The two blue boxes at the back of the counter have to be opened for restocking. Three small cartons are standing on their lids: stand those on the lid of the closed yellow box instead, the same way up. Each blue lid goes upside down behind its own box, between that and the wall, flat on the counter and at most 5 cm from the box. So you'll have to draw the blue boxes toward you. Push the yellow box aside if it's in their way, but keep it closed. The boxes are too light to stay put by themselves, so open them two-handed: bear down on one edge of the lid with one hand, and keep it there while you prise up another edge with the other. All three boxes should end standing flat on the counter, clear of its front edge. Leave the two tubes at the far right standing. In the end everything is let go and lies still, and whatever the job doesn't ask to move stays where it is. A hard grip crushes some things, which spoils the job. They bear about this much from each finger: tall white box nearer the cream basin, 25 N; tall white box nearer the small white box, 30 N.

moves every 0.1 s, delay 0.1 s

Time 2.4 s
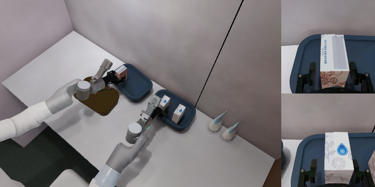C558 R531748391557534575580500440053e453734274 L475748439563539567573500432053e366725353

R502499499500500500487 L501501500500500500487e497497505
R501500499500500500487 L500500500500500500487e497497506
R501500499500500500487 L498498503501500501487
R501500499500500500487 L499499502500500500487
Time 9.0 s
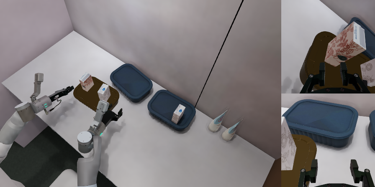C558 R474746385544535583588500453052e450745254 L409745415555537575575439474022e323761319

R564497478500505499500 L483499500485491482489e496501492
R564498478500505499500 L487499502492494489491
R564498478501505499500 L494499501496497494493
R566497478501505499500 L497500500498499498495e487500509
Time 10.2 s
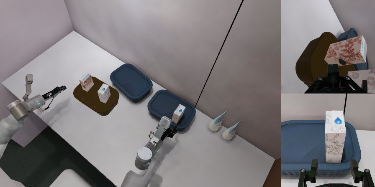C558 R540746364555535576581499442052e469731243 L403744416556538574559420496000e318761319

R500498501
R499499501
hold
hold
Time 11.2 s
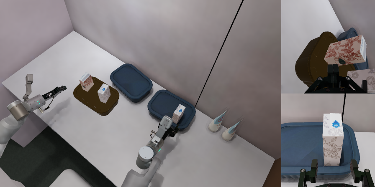C558 R542746366555534576581500442052e469730246 L403744415556538574559420496000e317761319

R515502523500499500500
R516501524
R517498522
R512498517
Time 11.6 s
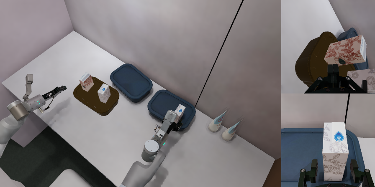C558 R547748374554534577582500443052e470727255 L403744415556538574559420496000e317761319

R508498512
R504498506500500500494
R502499503500500500494
R501499501500500500487
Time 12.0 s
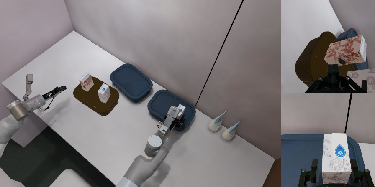C558 R550748378554534577582500443049e470724261 L403744415556538574559420496000e317761319

R501500500500500500487
R501500500500500500487
R501500500500500500487
R500500500500500500491
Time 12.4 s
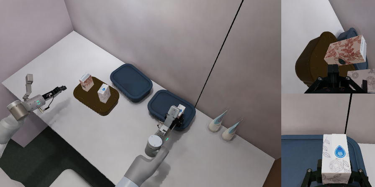C558 R550748378554534577582500443034e470724262 L403744415556538574559420496000e317761319

R500500500500500500493
R500500500500500500494
R500500500500500500495
R500495500500500500505
R500490500
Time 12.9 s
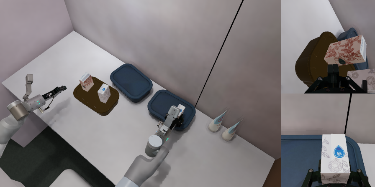C558 R550748378554535577582500443031e470724261 L403744415556538574559420496000e317761319

R496481494
R494475487
R474483486
R456495488500499500500
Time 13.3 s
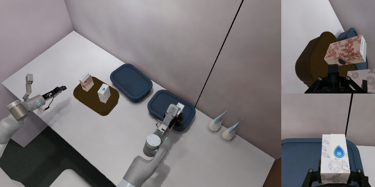C558 R547740376554534577582500442031e471725257 L403744415556538574559420496000e317761319

R440503499500496500500
R439504504500496500500
R436503509500496501500
R434502511500496501500
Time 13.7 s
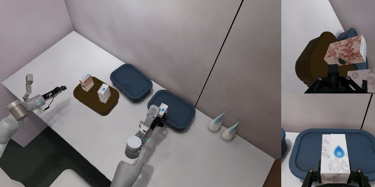C558 R525740375552534578584499445031e466733251 L403744415556538574559420496000e317761319

R434501511500496501500
R434502511501496501500
R434501512501496501500e473520508
R434502511500496500500e471518511
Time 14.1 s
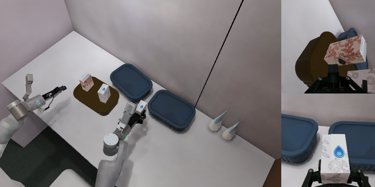C558 R497740380548534581586499449031e457741252 L403744415556538574559420496000e317761319

R433501512500497501500
R433502511500497501500
R433500511501496501500
R434501511500496501500
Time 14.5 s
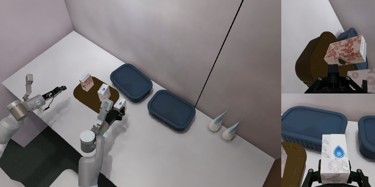C558 R474740384545534582588499452031e447746257 L403744415556538574559420496000e317761319

R435500511500496501500
R434499511500496501500
R436500511500496501500
R436500512500496501500
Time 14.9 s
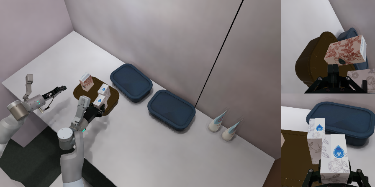C558 R449740388541534584590499456031e437749263 L403744415556538574559420496000e317761319

R453502520e489494522
R468503529501498501500e499488527
R497501541
R512501550
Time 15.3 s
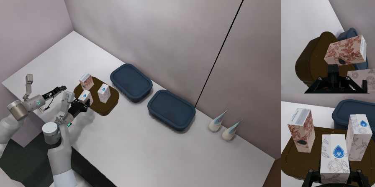C558 R432742398538535586592501460031e432746271 L403744415556538574559420496000e317761319

R518500541
R514497528e514478523
R507498514e513486512
R507496505
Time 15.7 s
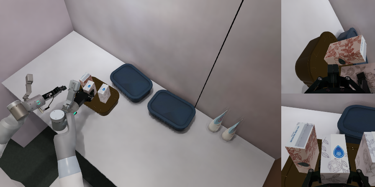C558 R436743412537535586592502460030e434739282 L403744415556538574559420496000e317761319

R504498500
R502500500
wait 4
R501508500
R501516500
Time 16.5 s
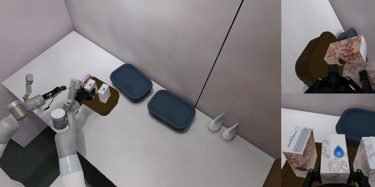C558 R437742413538534586591501459031e435738282 L403744415556538574559420496000e317761319

R500517499
R499513499e510496500
R499507499499500500516e513493501
R502501500499500498516
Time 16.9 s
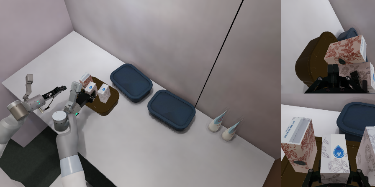C558 R436748413538534586591501459032e437738282 L403744415556538574559420496000e317761319

R502500500500500499512
hold
hold
hold
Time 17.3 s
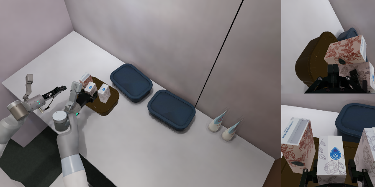C558 R437748413538534586591500459046e438737282 L403744415556538574559419496000e317761319

hold
R496501497
R493500493
R487499477
R482498463e510512477
R496499458499499499500e520510470 L507501494499499499500
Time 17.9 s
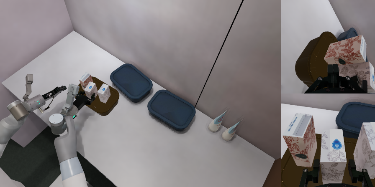C558 R434747407539534586591500459046e440739278 L403744415556538574559419496000e318761319

R514498459499498497500 L515501488498498498500e504500500
R540499461499499495496 L532503475495497495500e515501496
R554501464499498494500 L544504466494495493500
R564501467499499492492 L553505458492496491500
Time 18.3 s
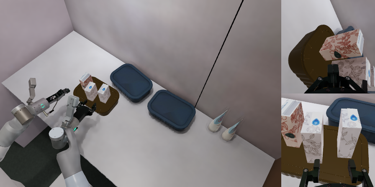C558 R441746391537533587593496462044e450741265 L410745409553538576555417503000e321761318

R564501469498500491494 L554505457492496491500e529498492
R564502473498500490491 L554506461492495491500e528496499
R565501477499500489494 L554507465493496492500
R568503480499501488491e520483468 L557510474493495492500
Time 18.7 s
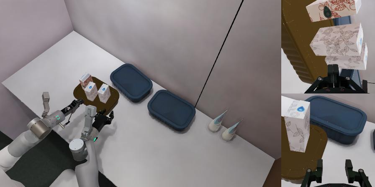C558 R468747379539529587592482465033e465734247 L433747393552540576542411519000e336760315

R570504483499502487494e516485474 L558512482493494492500e540488509
R569508485498502487491 L559515491493493492500e537484534
R567508487498502486494 L560514500495493492500
R553505490498502489494 L554514511497494494500
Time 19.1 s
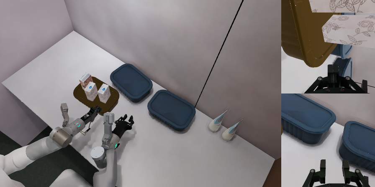C558 R491749374544523587587467465025e471729239 L453754388549542576528410532000e350755319

R536504493499501493500 L546514516498496497500e534468544
R517500497500500497500 L535515526e526470538
R507500498 L527514534503499500500
L517513528
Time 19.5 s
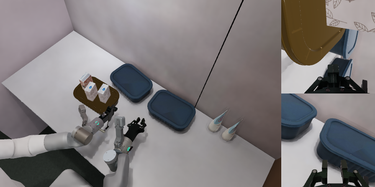C558 R503750372547521586584459464021e473725236 L471761394548543576522410537000e362744333

L511508518
L506501508
L502498503
hold
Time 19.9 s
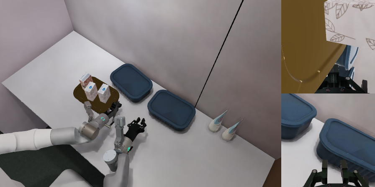C558 R504750372547521586584459464021e473725236 L475764401547542577522409536000e366739338

hold
hold
L498500501
L496500502
L492501506
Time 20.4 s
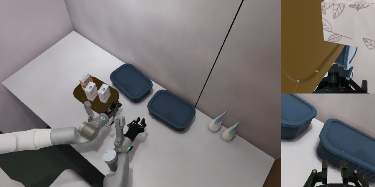C558 R503750372547521586584459464021e473725236 L475764401547542577522409536000e365739339

L488503507
L485502509
L484502510e484503514
L479502514e481504516
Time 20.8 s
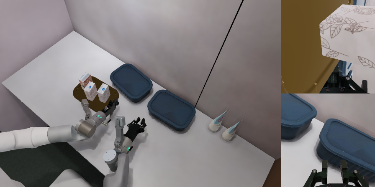C558 R503750372547521586584459464021e473725236 L470764404548542577522409536000e360741342

L475501519
L472501520
L469503521
L466503524
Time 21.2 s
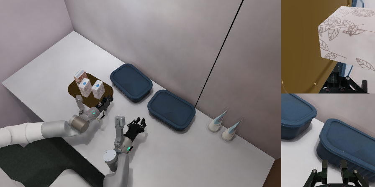C558 R503750372547521586584459464021e473725236 L461763410548541577522409535000e352743347

L464503525
L463503525
L462503525
R500502503497501496500 L462503526e470507503
